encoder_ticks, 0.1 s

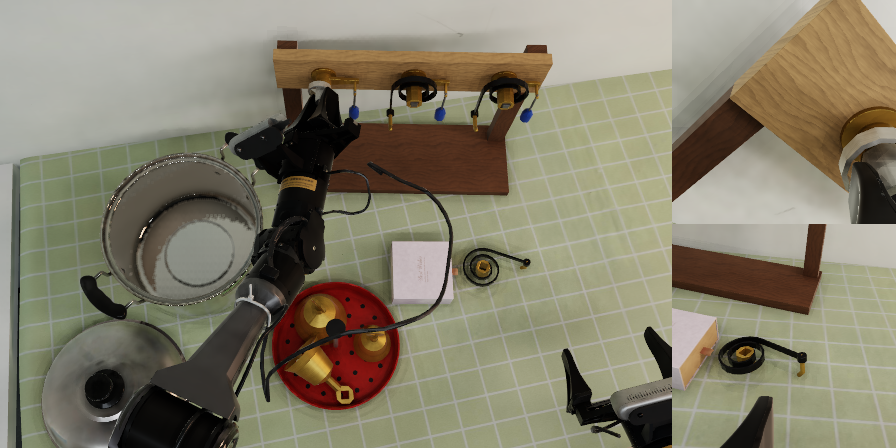R joints 7 -1 1 -6 23 2, 172 -289 153, 94 5 -34, 9 -99 8, 100. L joints -34 115 -81 -31 -27 -16, 536 23 228, 94 -31 -15, -12 -70 70, 20. Camera 95 74 987, 33 -5 -94, -15 -99 0
2123,2034,2055,1979,2315,2075,100,1664,3351,1130,1698,1746,1863,20

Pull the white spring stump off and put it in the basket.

2123,2034,2055,1979,2315,2075,100,1652,3323,1176,1696,1731,1860,0
